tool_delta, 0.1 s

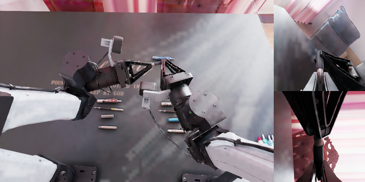R 68 381 260, -30 2 96, 0 -100 2, 9. L 14 380 253, 96 2 29, 20 -75 -63, 9. Camera 557, -3 91 42, 100 3 0

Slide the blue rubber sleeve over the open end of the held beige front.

R501500503500500499497 L501499499501501500491
